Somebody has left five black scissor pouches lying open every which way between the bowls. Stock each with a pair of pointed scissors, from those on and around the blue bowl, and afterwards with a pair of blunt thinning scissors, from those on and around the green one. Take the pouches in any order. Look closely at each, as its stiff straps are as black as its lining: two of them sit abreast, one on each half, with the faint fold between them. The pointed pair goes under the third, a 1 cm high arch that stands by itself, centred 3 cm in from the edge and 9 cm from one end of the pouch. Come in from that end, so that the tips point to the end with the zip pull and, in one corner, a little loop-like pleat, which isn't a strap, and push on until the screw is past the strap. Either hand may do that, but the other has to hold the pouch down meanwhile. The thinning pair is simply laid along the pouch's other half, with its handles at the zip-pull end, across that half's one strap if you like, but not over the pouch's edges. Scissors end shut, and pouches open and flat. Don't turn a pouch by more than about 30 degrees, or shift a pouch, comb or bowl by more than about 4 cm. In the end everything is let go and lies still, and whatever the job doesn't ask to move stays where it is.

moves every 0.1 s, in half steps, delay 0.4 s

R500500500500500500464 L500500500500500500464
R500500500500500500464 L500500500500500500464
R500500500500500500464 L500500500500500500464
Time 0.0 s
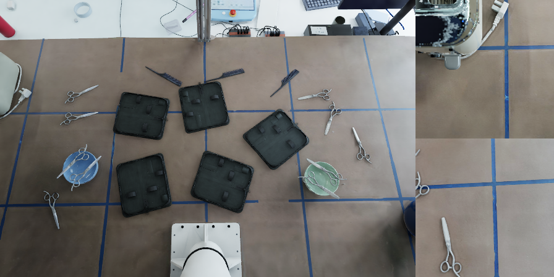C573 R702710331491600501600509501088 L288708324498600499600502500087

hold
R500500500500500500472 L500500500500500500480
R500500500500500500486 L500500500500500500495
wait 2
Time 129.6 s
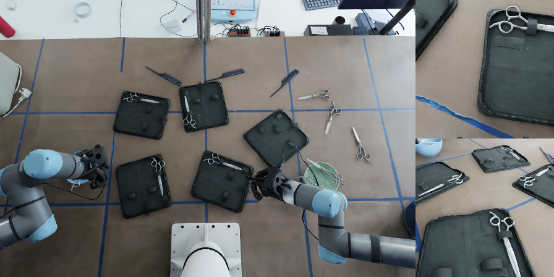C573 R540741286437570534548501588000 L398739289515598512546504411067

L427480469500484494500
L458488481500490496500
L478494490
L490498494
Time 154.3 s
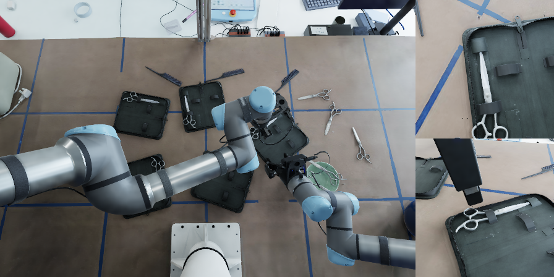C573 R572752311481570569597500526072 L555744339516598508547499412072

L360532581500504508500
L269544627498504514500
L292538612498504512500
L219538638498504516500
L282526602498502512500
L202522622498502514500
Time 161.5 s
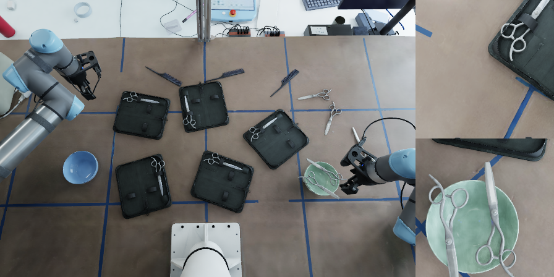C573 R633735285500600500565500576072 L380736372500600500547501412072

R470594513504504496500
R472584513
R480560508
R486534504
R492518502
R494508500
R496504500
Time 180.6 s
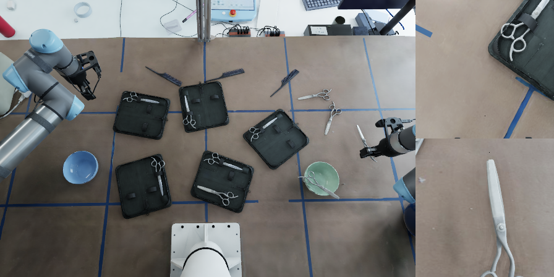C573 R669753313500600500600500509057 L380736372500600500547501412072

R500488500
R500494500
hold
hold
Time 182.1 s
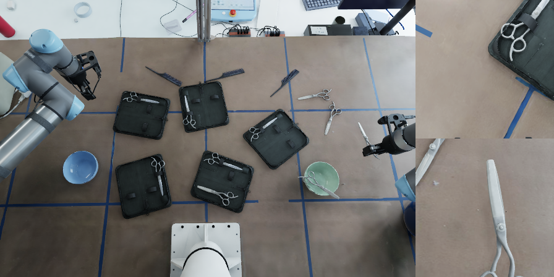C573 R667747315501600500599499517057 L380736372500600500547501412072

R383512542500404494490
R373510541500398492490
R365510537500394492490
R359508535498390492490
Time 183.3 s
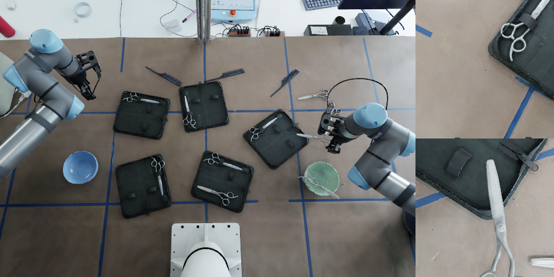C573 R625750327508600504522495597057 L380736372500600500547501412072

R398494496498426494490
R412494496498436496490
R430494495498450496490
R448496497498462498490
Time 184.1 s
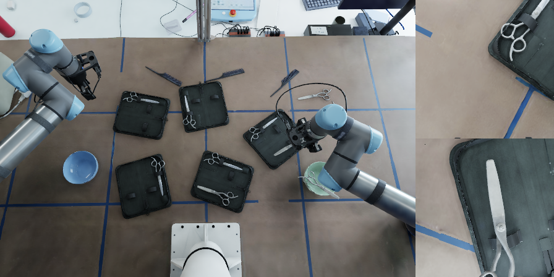C573 R600749327509599507459498591057 L380736372500600500547501412072

R496500500
hold
hold
hold
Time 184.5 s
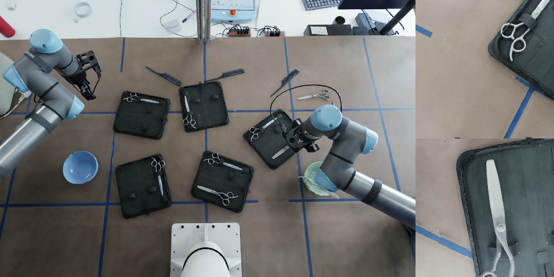C573 R598749327509599507453498588057 L380736372500600500547501412072

hold
hold
hold
hold
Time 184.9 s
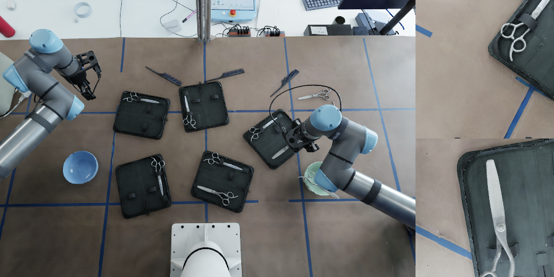C573 R597749327509599507452498588057 L380736372500600500547501412072

R498510498
R494520496
R492530496
R492538496
R494536498
R496534498
R498528500
R498522500
R500516500
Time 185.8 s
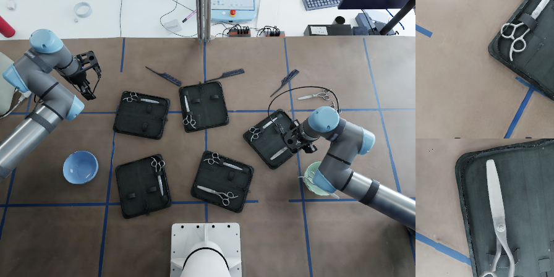C573 R596753327509599507452498588057 L380736372500600500547501412072

R500510500
R500506500500500500514
R500502500500500500511
R500502500500500500511
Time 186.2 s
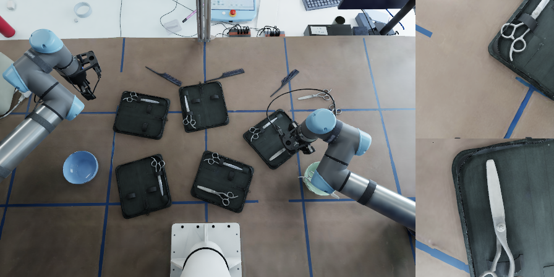C573 R596756327509599507452498588057 L380736372500600500547501412072

R500500500500500500511
R500496500500500498510
R500490498
R500478498
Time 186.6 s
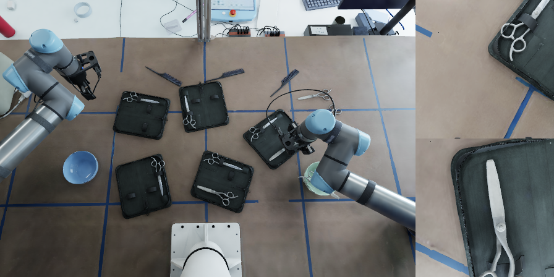C573 R596757327509599507452498588058 L380736372500600500547501412072

R498468498
R498460500
R500456502
R502454500
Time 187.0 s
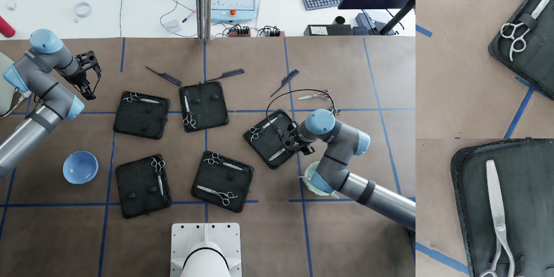C573 R596756327509599507452498588067 L380736372500600500547501412072

R502452500
R502452500
R502452500
R502462500
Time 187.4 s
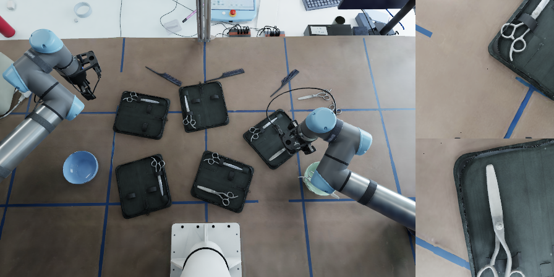C573 R596752327510599507452498588067 L380736372500600500547501412072

R502474500
R502484500
R502490500
R502494500
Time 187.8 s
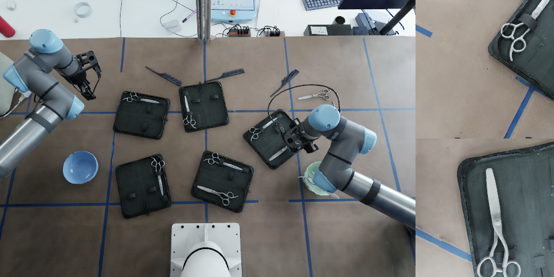C573 R596746327510599507452498588067 L380736372500600500547501412072

R502496500
R502496500
hold
hold
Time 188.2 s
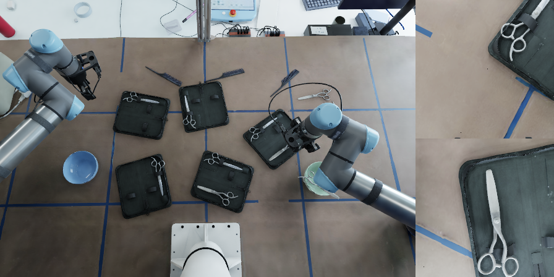C573 R596745327510599507452498588067 L380736372500600500547501412072

hold
hold
hold
R504504508500498500500
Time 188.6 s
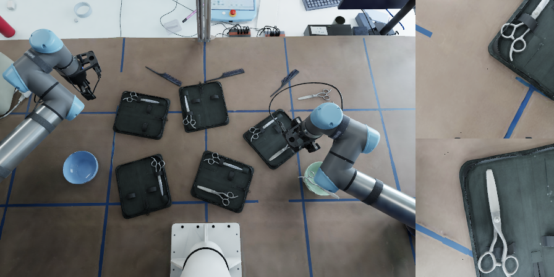C573 R596744327510599507452498588067 L380736372500600500547501412072

R521510528500492500500
R545518557500484500500
R576526590498474500500
R606532622498464498500
R637532647496456498500
R663530663496452498500
R683524666496448500500
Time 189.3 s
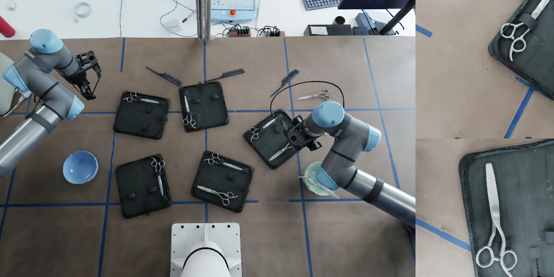C573 R599745331510599507448499586067 L380736372500600500547501412072

R695516660496448500500
R697508648498450502500
R685500626498454502500
R660496603500460504500
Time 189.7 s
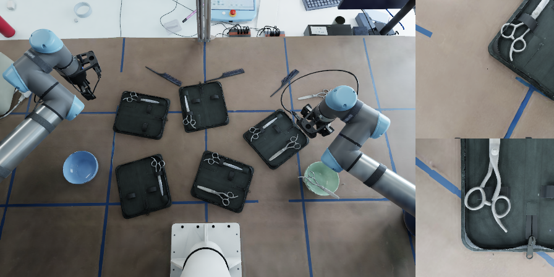C573 R616749348509599507434500575067 L380736372500600500547501412072

R624496574500470502500
R581496546500480502500
R547498527500488502500
R524498516
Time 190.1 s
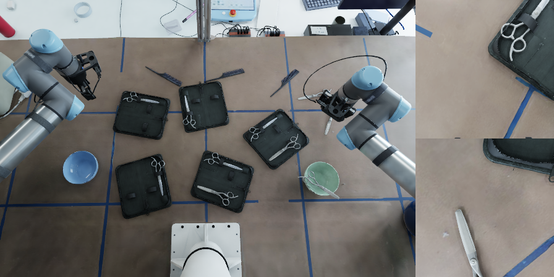C573 R639750365507599508420501560067 L380736372500600500547501412072

R510500508
R504500504
hold
hold
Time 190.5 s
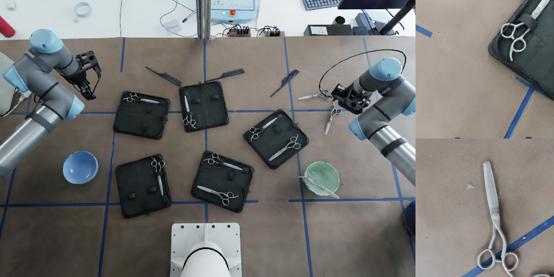C573 R648750371505600508415500553067 L380736372500600500547501412072

hold
hold
R496524498
R492568490
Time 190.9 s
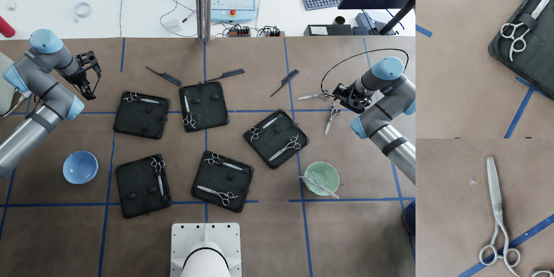C573 R649750371505600508415500552067 L380736372500600500547501412072

R490590484
R490580484
R494558488
R496534492
R498518494
R498508496
R498504498
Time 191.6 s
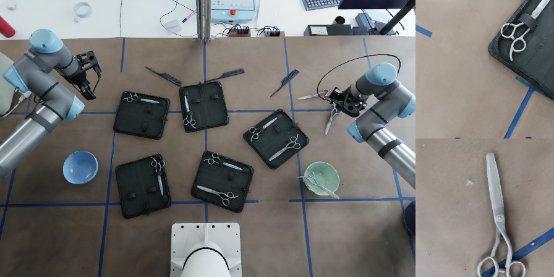C573 R648758370505600509415500552067 L380736372500600500547501412072

hold
hold
hold
hold
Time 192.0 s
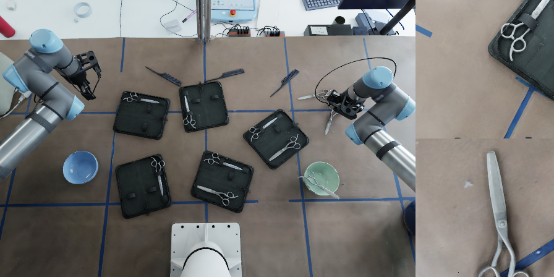C573 R648761369505600509415500552067 L380736372500600500547501412072

hold
R500500500500502500481
R500500500500502500481
R500500500500502500481
hold
R500500500500500500488
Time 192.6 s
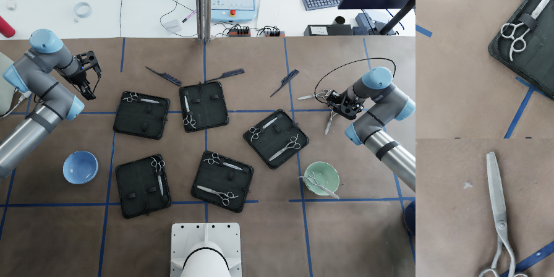C573 R647761369505600508415500553067 L380736372500600500547501412072

R500500500500500500492
R500494500500500500492
R500490500500500500492
R500478500
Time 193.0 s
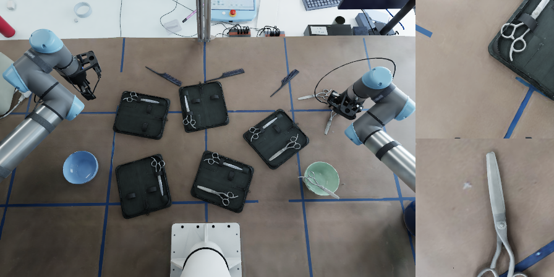C573 R647761369505600508415500553056 L380736372500600500547501412072

R502468500
R502462500
R502458500
R502466500
R502476500
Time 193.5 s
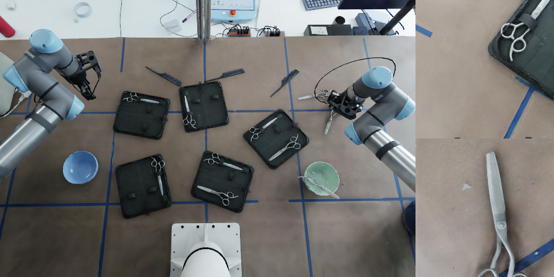C573 R647760369505600508415500553056 L380736372500600500547501412072

R502486500
R502492500
R502496500
hold
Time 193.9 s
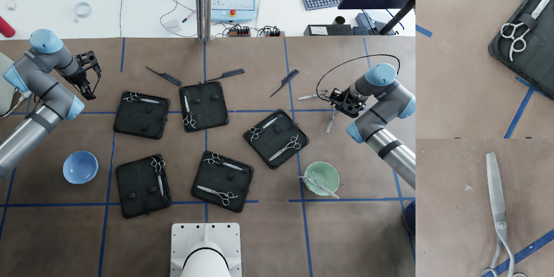C573 R647755369505600508415500553056 L380736372500600500547501412072

hold
hold
hold
R460496513502494498490
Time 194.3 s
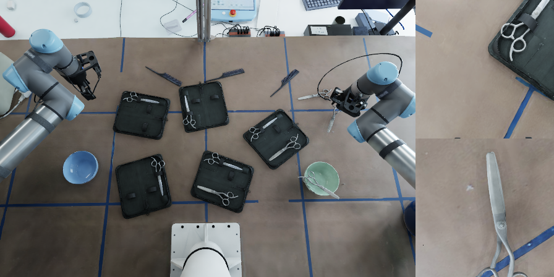C573 R647754369505600508415500553056 L380736372500600500547501412072

R359478537504480498490
R227452558506462496490
R243452553506466496490
R295462538504472498490
R241444529506466498490
R300456516504474498490
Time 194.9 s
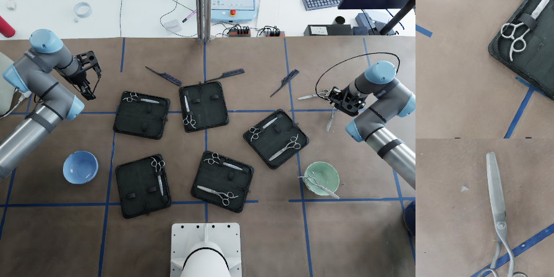C573 R642753371505599509414500551056 L380736372500600500547501412072

R240436509506466498490
R298448504504474498490
R312448498504476500490
R370462495502484500490
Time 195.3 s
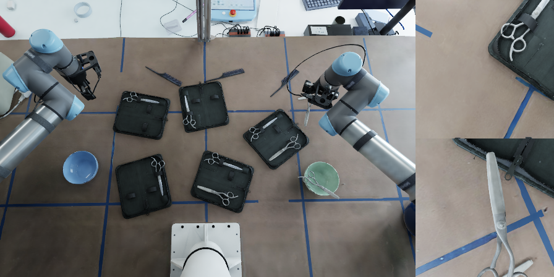C573 R613748377505599512408500539056 L380736372500600500547501412072

R416476496502490500490
R450486495502494500490
R474492497
R486496498
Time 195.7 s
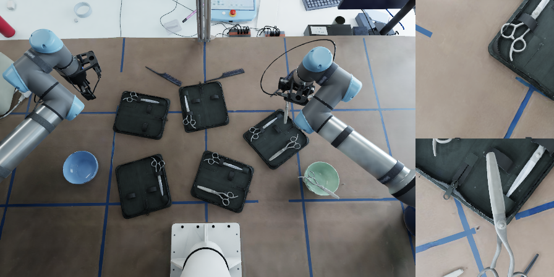C573 R585741378504599515404500527056 L380736372500600500547501412072

R490498498
R494498500
hold
hold
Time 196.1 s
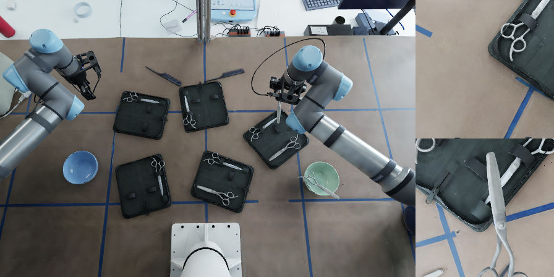C573 R580739377504599515403500525056 L380736372500600500547501412072

hold
hold
hold
R484506506500498500490
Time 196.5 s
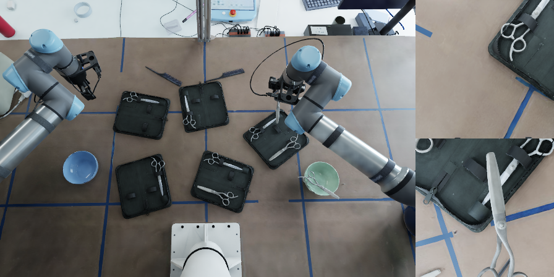C573 R579739377504599516403500524056 L380736372500600500547501412072

R438520521500490500490
R369538539502482500490
R291552552504472500490
R223558554506464500490
R265546541506470500490
R239540529508468502490
R234530515508468502490
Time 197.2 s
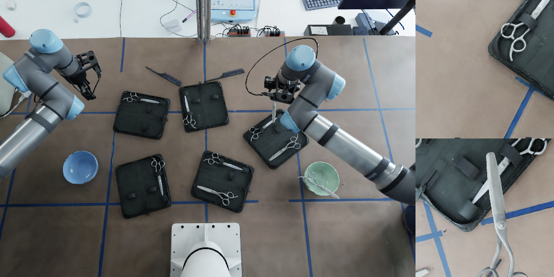C573 R569742380503599516402500520056 L380736372500600500547501412072

R290522506506474502490
R298514498506476502490
R342508493504482502490
R388504494502486500490
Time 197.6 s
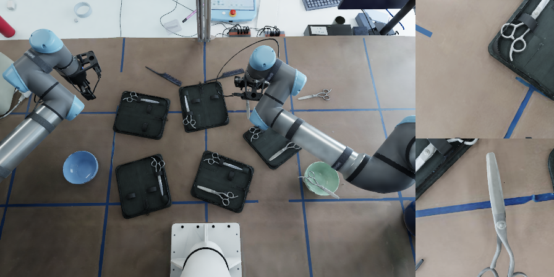C573 R542747385501598519400499508056 L380736372500600500547501412072

R428502495502492500490
R462502497
R480502498
R492502498
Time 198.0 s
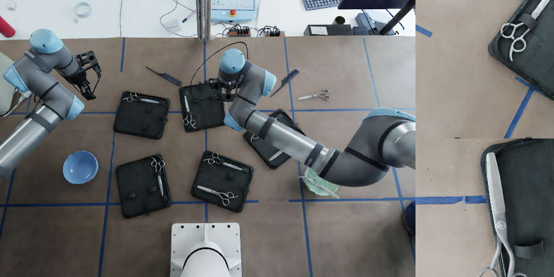C573 R515749386498598521400498496056 L380736372500600500547501412072

R496502500
hold
hold
hold
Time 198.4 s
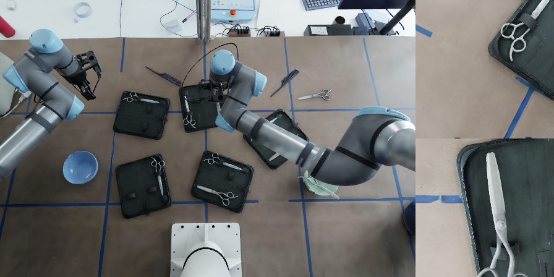C573 R511749385497598522400498495056 L380736372500600500547501412072

hold
R500508498
R498518498
R498526498
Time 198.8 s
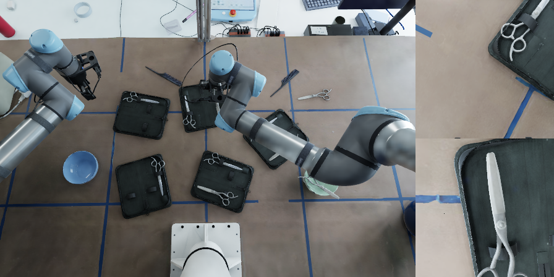C573 R510749385497598522400498494056 L380736372500600500547501412072

R496532498
R498532498
R498530498
R498526500
R500520500
R500514500
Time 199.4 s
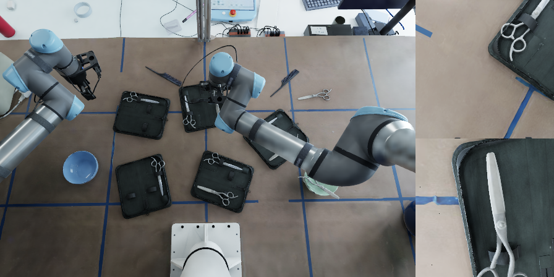C573 R510752385497598522400499494056 L380736372500600500547501412072

R500508500
R500504500500500500514
R500502500500500500511
R500502500500500500511
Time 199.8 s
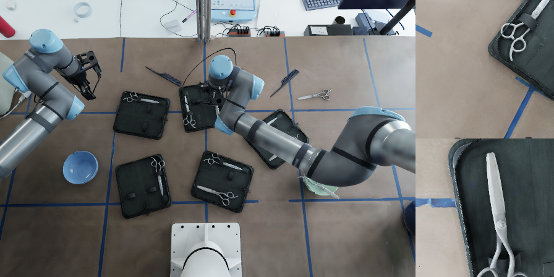C573 R510755385497598522400499494056 L380736372500600500547501412072

R502502500500500500511
R502496498500500500510
R500490500
R500478500
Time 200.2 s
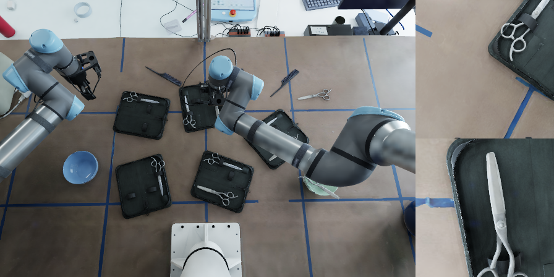C573 R510756385497598522400498494057 L380736372500600500547501412072

R502470500
R504462500
R506456502
R506454502
